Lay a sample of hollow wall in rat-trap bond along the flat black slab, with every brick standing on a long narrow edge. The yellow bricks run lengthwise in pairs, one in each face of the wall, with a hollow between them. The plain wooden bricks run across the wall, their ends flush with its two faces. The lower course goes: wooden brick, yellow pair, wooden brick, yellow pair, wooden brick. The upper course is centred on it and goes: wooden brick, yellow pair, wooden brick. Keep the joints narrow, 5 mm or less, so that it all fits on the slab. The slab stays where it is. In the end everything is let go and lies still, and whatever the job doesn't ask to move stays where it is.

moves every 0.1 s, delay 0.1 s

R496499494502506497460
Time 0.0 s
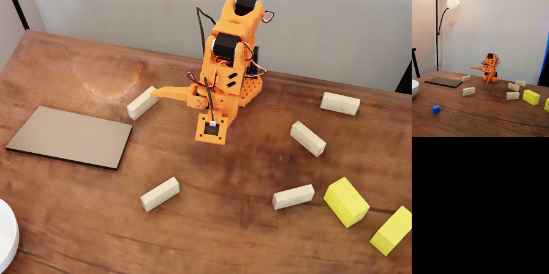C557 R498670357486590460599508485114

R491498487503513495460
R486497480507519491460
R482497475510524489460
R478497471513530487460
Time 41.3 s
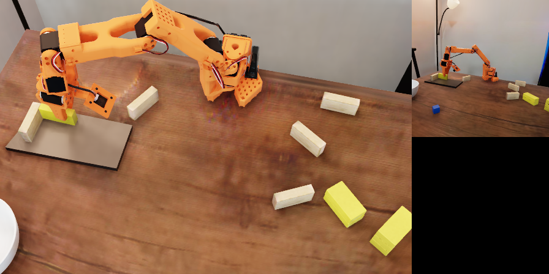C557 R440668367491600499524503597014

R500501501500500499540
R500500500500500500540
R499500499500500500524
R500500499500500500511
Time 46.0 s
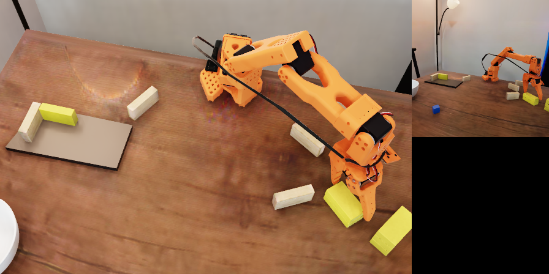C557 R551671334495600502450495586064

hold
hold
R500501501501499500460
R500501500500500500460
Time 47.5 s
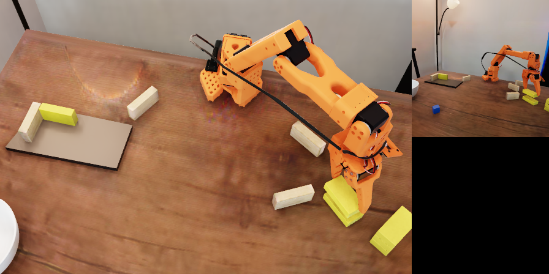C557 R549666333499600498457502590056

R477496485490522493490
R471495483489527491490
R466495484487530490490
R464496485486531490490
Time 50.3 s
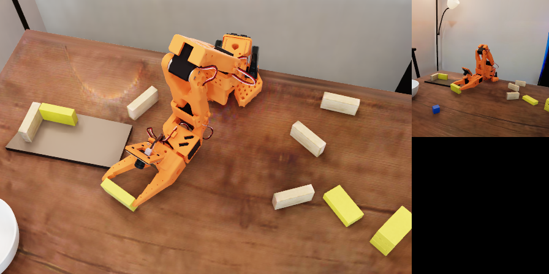C557 R468668330443518420582500442056

R496498502
R496499502
R497499501
R498499501
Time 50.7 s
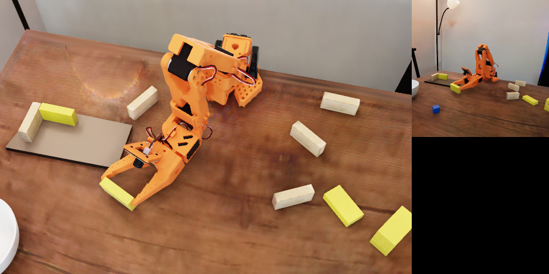C557 R467668330442518420581499441056

hold
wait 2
R498502499500500501490
R497504497
R497505497502500501490
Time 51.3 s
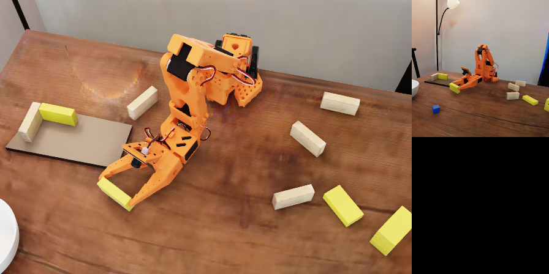C557 R466667330442516420580499441056

R499506499
R499507500
R500505500
R500502500
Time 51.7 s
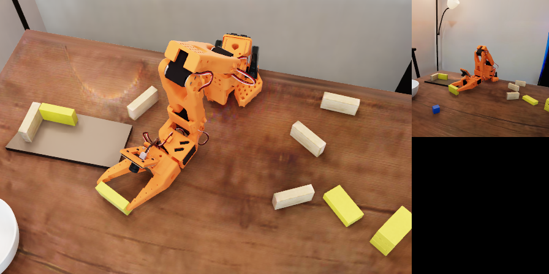C557 R466669329441516421580499440056

hold
hold
hold
hold
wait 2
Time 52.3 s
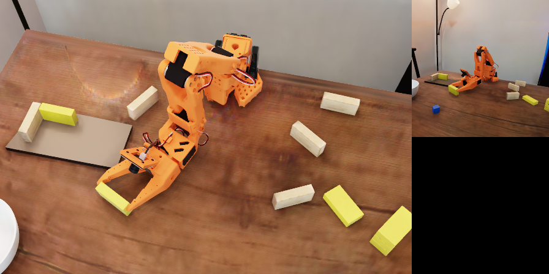C557 R466669329441517421580499440056

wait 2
R500500500500500501514
R500500500500500500512
R500500500500500500509
hold
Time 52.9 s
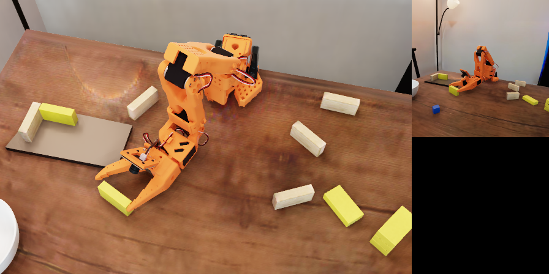C557 R466670329441517421580499441065

hold
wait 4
R505494499499498500500
R511489498499496500500
R512485502503497496500
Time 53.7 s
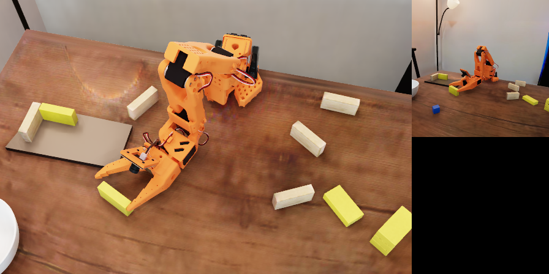C557 R466669330441517421580499441066

R511484507506499493500
R509489504509499491500
R505496500512499490500
R502497496517499486500
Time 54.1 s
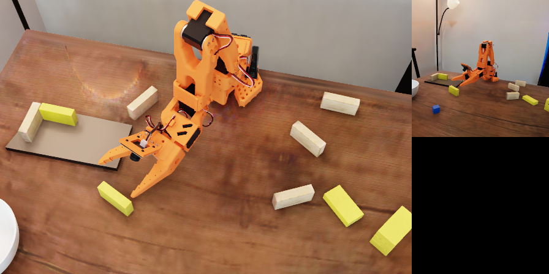C557 R468664332443532424580499440066

R501498495521499482500
R500497493522500481500
R501499494524500480500
R501499494525500479500
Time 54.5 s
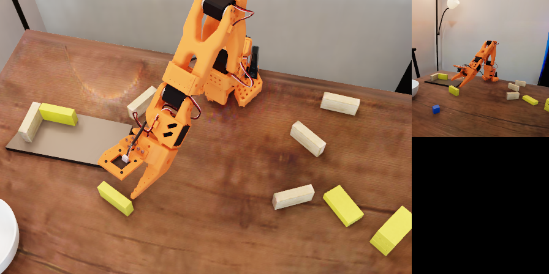C557 R468665332457571444579500439066

R501500493526500479500
R502501494525499480500
R502501494524500481500
R502501494519499485500
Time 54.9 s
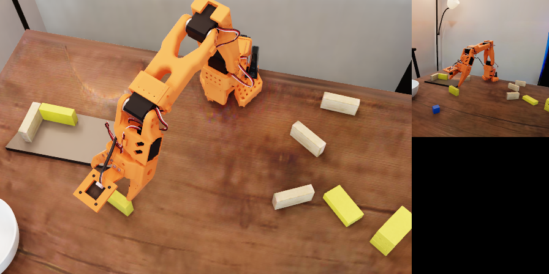C557 R467665331481596478578501438066

R503502494515499488500
R503502496508499493500
R503502497502499498500
R505501498
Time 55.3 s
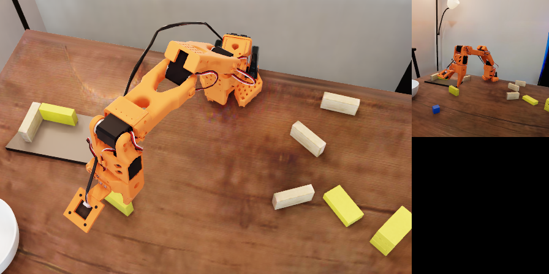C557 R466665330495600495578501438066

R504501498
R504500497
R504500498
R503500498
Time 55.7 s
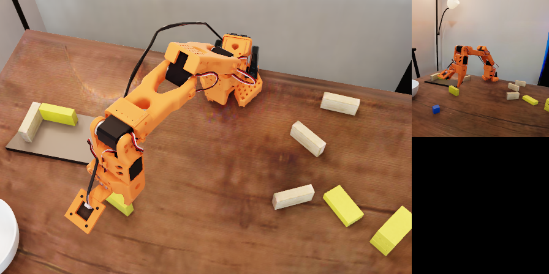C557 R467665330495600495579501438066

hold
hold
hold
hold
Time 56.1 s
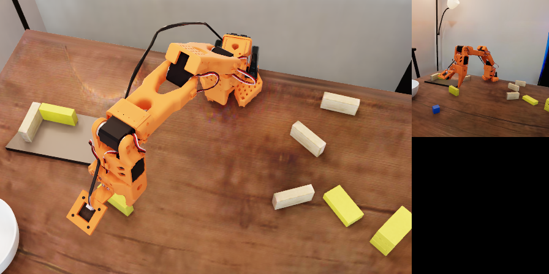C557 R467665330495600495579501438066

R497506502501500499500
R495513504502499499500
R496514503
R497511502501500499500
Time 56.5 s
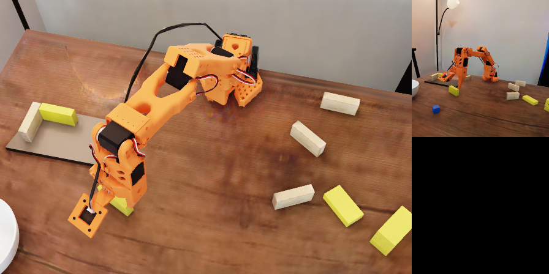C557 R467668330496600497579501438066

R497511503
R497511502
R498507502
R497501501
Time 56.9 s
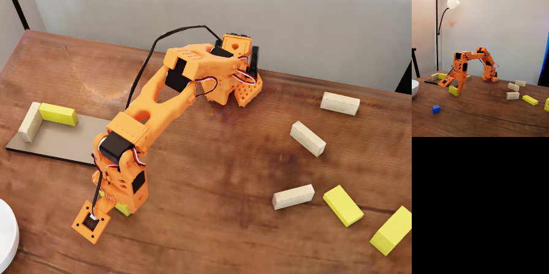C557 R468672330497600499579501439066

R497499501
R497500501
R497500501
R497499501
R498500501
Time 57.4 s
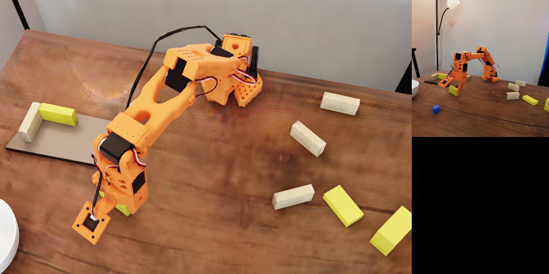C557 R468672330497600499579501439066

R498500501
hold
hold
hold
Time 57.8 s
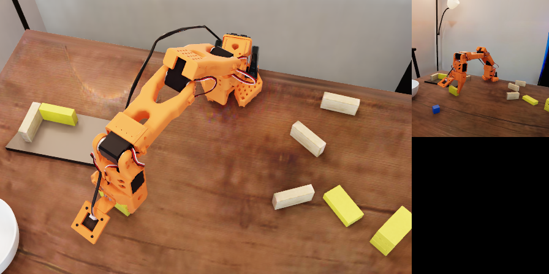C557 R467672330497600499579501439066

hold
R500500500500500500460
R499500500500500500460
R500500500500500500460
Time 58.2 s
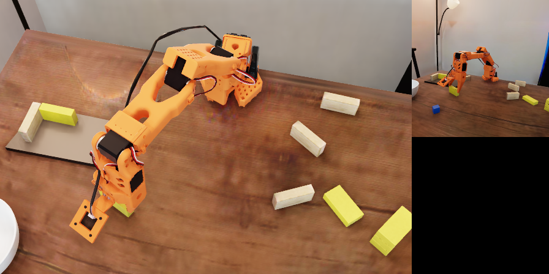C557 R467672330497600498579501439056

R500500500500500500460
R500500499500500500460
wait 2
R502497501501496499490
R503494502501493499490
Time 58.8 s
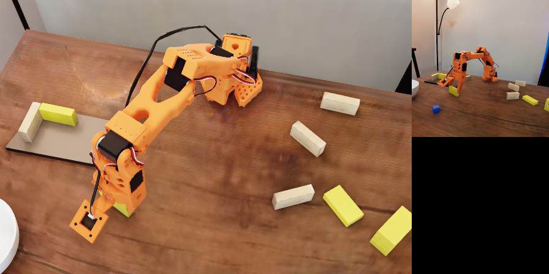C557 R467672330497600498580501440056

R501495501500492500490
R499496499499491501490
R499496499499492501490
R500496500499492501490
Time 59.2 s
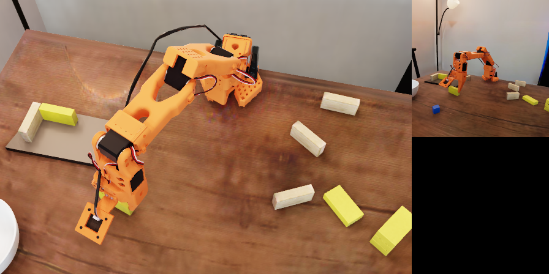C557 R467672331497600499587502450056

R500496502499487501490
R499496502499482501490
R498496502500476501490
R498496502500470501490
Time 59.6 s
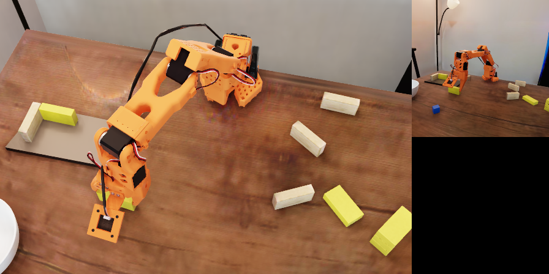C557 R468671332498600500596502473056

R498496502499469502490
R499496503499469502490
R499497503500475501490
R499497502500482501490
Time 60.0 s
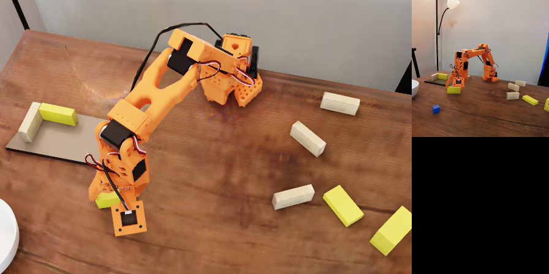C557 R468671333498600500598502520056

R499497500499491501490
R498497499
R498497499
R498497499
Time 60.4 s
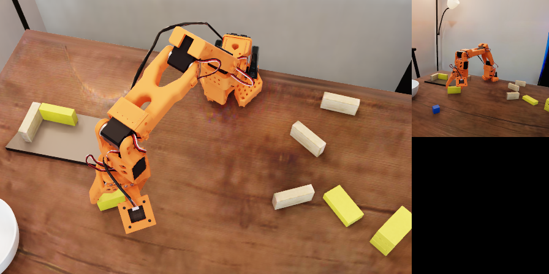C557 R468671333498600500595502532056

R498497500
R498497499
R499498500
hold
hold
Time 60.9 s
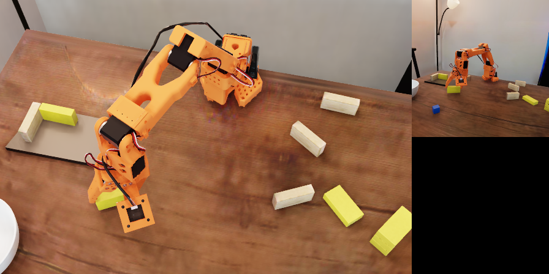C557 R467670333497600499595503531056

hold
hold
R500503500499500501490
R499506500
R500505501
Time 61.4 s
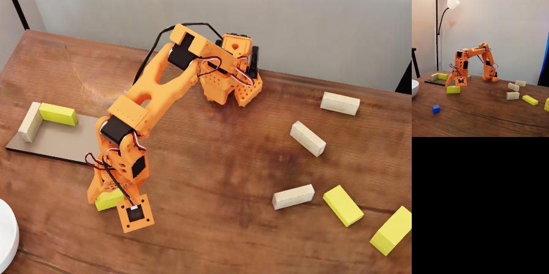C557 R467671333496600498595504531056

R500502501
R501502501
hold
hold
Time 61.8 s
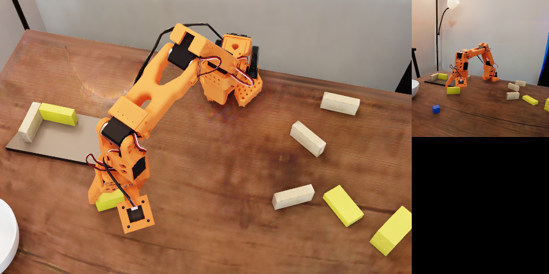C557 R467672334496600498595504531056

hold
R500500500499500501514
R501500500499500501511
R501500500500500500509
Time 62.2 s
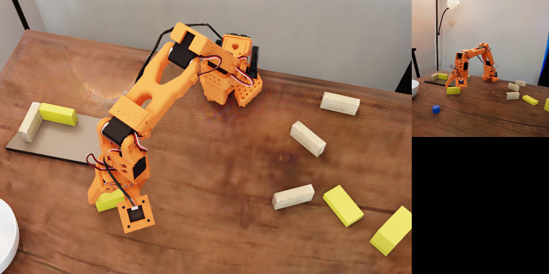C557 R467672334496600497595505531061

hold
hold
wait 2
R504495500501500499500
R508490500502500498500
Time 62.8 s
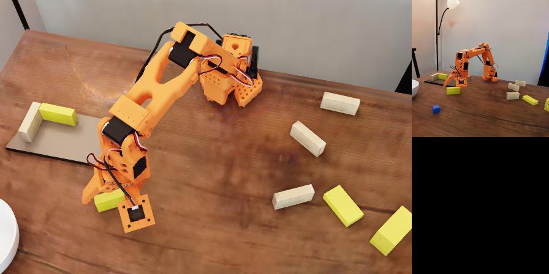C557 R467672334496600497595505531066

R507484498501494500500
R502479497498490502500
R501485496498486502500
R501493496499483502500
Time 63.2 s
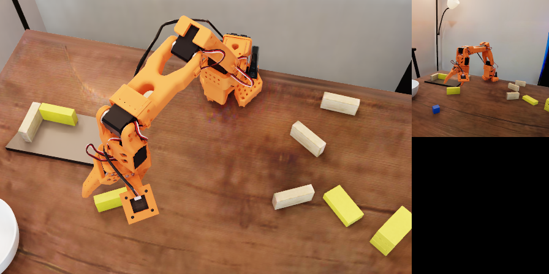C557 R468666334496600497592505539066

R500497499499478503500
R498497501499474504500
R500499500499471505500
R501500498499468506500
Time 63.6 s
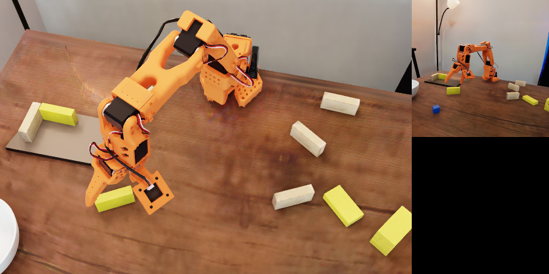C557 R468664333493600493571510569066

R501500499500468506500
R501500499501468506500
R501500500501467507500
R501500500501468507500
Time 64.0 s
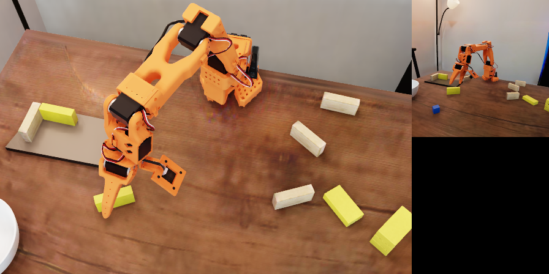C557 R468664333489599488527514595066

R501500501501470507500
R500501501501470508500
R500501502501476507500
R501501502502482505500
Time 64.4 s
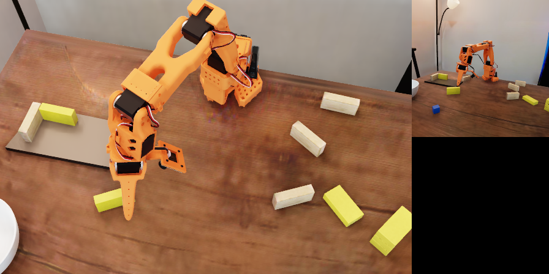C557 R469665333485597483480513597066

R500500501501491502500
hold
hold
hold
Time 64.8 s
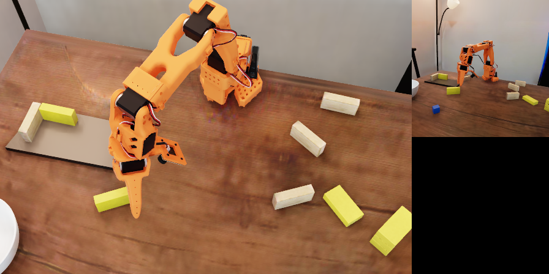C557 R469665333484597482467512594066

R498508500501500500460
R498516499501500499460
R499518500502500499469
R500518501502499498488
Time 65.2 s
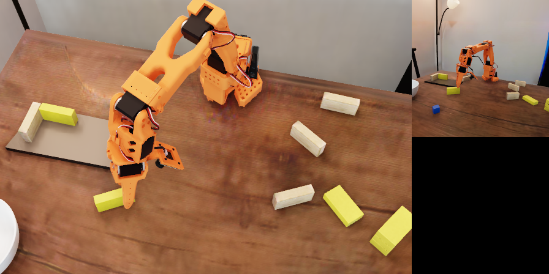C557 R468667332482597481468513594031

R500511500
R502506502
R501503501
R501503501
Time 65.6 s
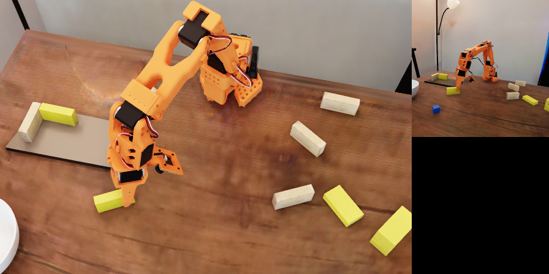C557 R468670332483597482467512594024

hold
hold
hold
hold
hold
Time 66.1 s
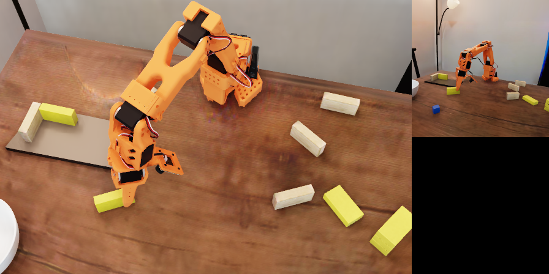C557 R468670332483597482467512594024

hold
R500500500500500500476
R500500500500500500476
R500500500500500500487
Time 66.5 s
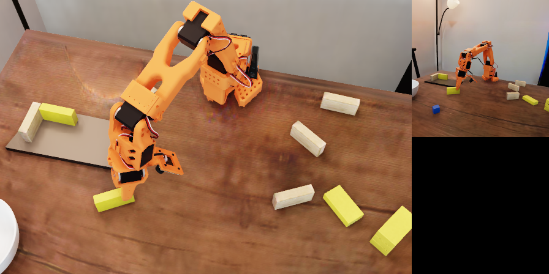C557 R468671332483597482467512594014

R500500500500500500487
R500500500500500500487
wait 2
R500491500
R500481500499500501490
R491481505499506500490
R481483509499512500490
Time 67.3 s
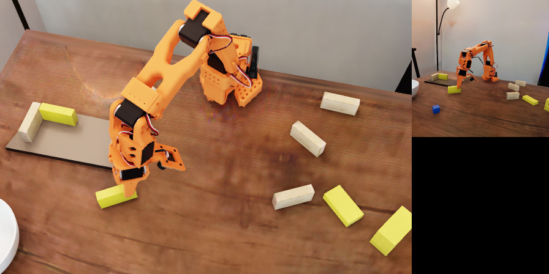C557 R468669333485598484468510594014

R468487519499518499490
R461490526499522499490
R459492534500525499490
R460491537499524499490
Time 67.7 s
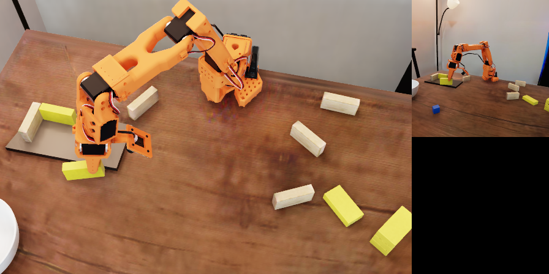C557 R454663342482598488493511599014

R469494533499520499490
R477498526499516500490
R482505517500510500490
R484510513500506501490
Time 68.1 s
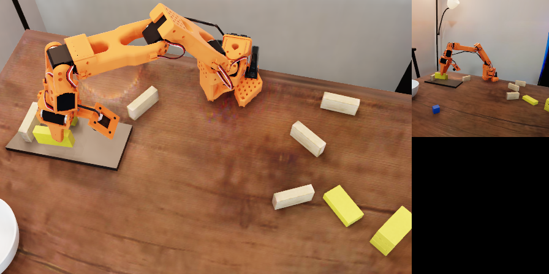C557 R441662354480598493519511598014

R492507506
R497500502
R499497500
R499497500
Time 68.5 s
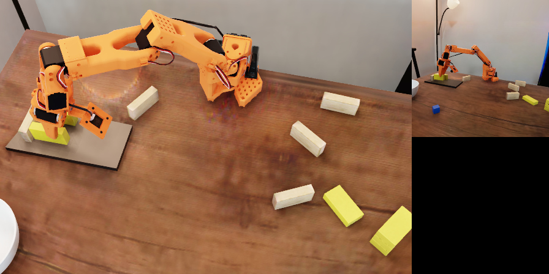C557 R439665356482598494523510597014

R499498500
R499497500
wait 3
R498502501500500501490
R497505501500499502490
R498505501
R500506501
R498505501
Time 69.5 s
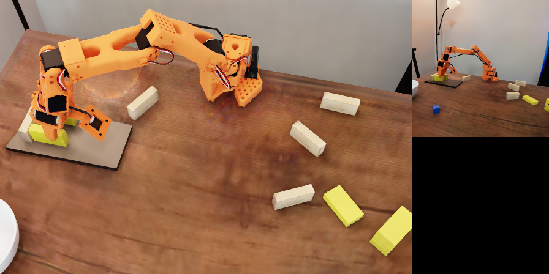C557 R438667357480598494523511597014

R499505502
R500502501
hold
hold
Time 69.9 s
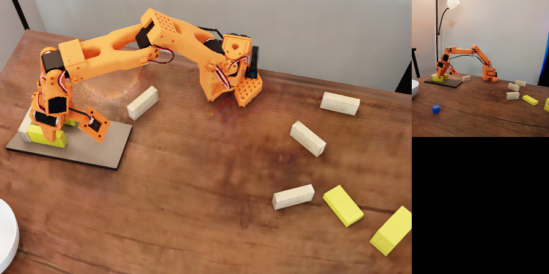C557 R437668357478597493523512597014

hold
R500501501500500499514
R500501501500500499510
R499499500500500501507
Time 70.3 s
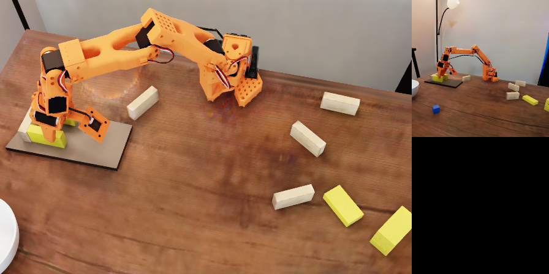C557 R437668357478597493523512597019

hold
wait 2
R502493501
R504486503
R510483493500496500500
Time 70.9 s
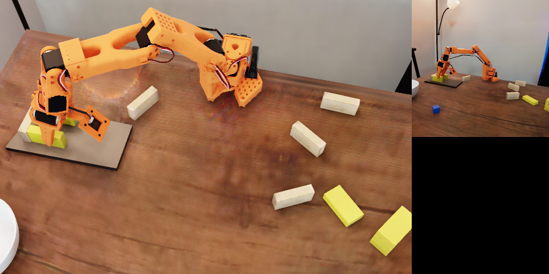C557 R437667357478597493523512597023

R517483483500491499500
R526490474501485500500
R534497465501479501500
R545500463501474500500
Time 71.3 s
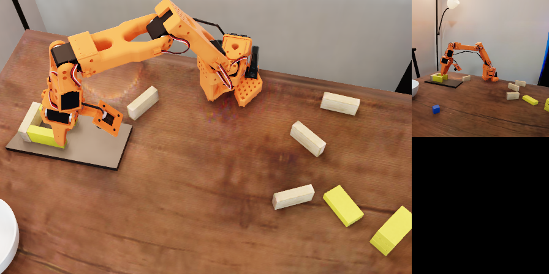C557 R446662352481598492510510599023

R554499463501470500500
R560500465502467500500
R562500470502466500500
R562500475502466500500
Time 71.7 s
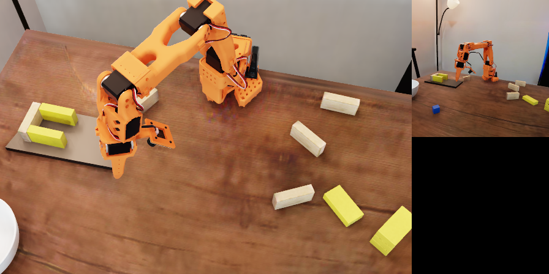C557 R468662338487598487467508594023

R561500479501465500500
R561501485502464501500
R561501490502465501500
R560501499502465500500
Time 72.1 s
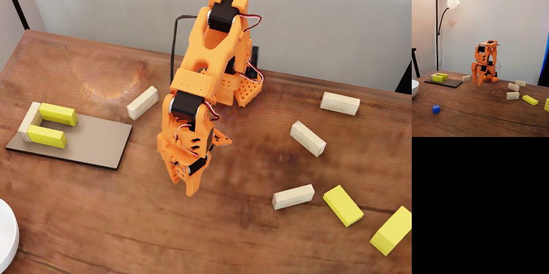C557 R494663331494599486425505566023

R559500506503464501500
R556500512503464501500
R553501517502465501500
R549501524502465501500
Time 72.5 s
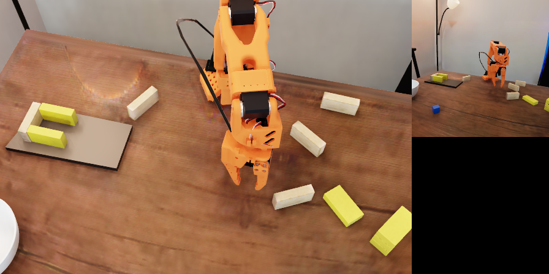C557 R518663334500599487402503520023

R546501528502465501500
R541501533502465502500
R537501536502465502500
R534501538502465502500
